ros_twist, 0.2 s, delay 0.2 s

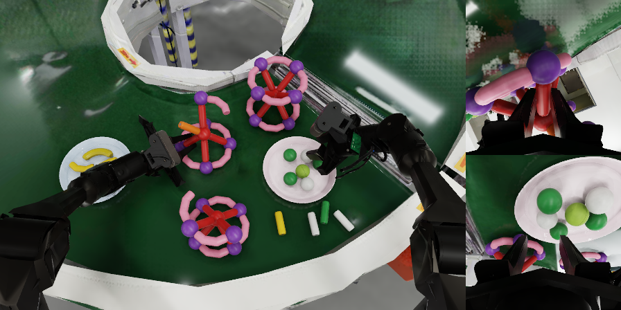R 438 -235 68, 35 45 -82, -79 62 -1, 43. L 486 61 47, 58 -74 -35, 79 42 44, 17. Camera 52 -24 838, 44 -2 -90, -6 -100 -1

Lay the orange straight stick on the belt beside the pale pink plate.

right_twist: {linear: {x: -0.034, y: 0.161, z: 0.185}, angular: {x: 0.02, y: -0.36, z: 0.31}}
right_gripper: {position: 0.036}
left_twist: {linear: {x: 0.000, y: 0.000, z: 0.000}, angular: {x: 0.00, y: 0.00, z: 0.00}}
left_gripper: {position: 0.000}
